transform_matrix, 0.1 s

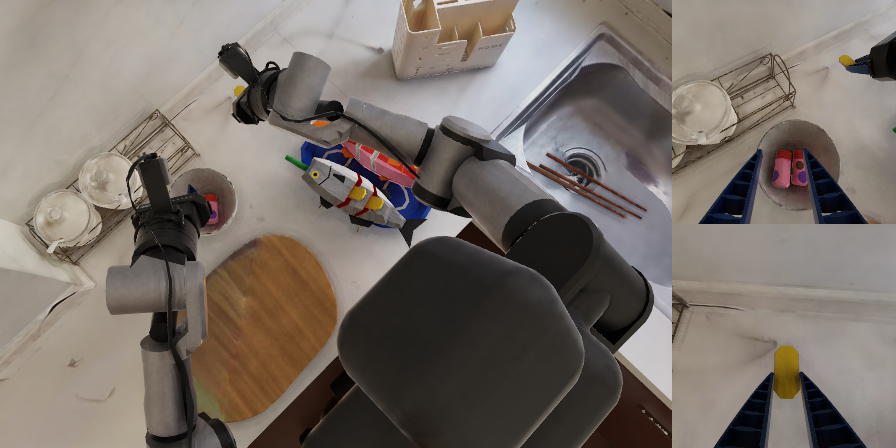R 605 -179 226, 58 4 -81, 10 -99 2, 25. L 514 54 324, 61 -35 -71, -50 -87 0, 39. Camera 141 30 1240, 15 -15 -98, -70 -71 0
right matrix: 0.805 0.099 0.585 0.605 0.090 -0.995 0.044 -0.179 0.586 0.018 -0.810 0.226; gripper: 0.025
left matrix: 0.613 -0.498 0.614 0.514 -0.354 -0.867 -0.350 0.054 0.707 -0.004 -0.708 0.324; gripper: 0.039

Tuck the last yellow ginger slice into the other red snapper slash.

right matrix: 0.784 0.167 0.598 0.608 0.174 -0.984 0.047 -0.184 0.596 0.067 -0.800 0.237; gripper: 0.019
left matrix: 0.614 -0.497 0.614 0.514 -0.353 -0.868 -0.350 0.054 0.706 -0.002 -0.708 0.324; gripper: 0.040
